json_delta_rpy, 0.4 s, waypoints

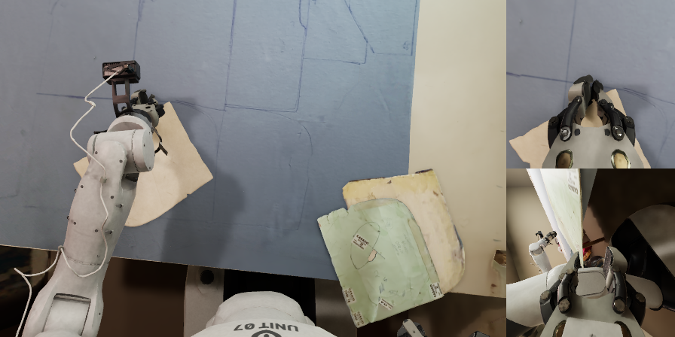R -22 -313 2, 74 42 -53, -47 -26 -85, 44. L 490 280 14, 57 8 -82, 10 -99 -3, 0. Camera 300 -2 865, 4 4 -100, 0 -100 -4

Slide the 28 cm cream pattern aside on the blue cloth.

{"right": {"position": {"x": 0.1, "y": -0.1, "z": -0.2}, "rotation": {"roll": 0.0, "pitch": 0.0, "yaw": -0.1}}, "left": {"position": {"x": -22.0, "y": -4.9, "z": -8.8}, "rotation": {"roll": -0.3, "pitch": 1.5, "yaw": 0.0}}}
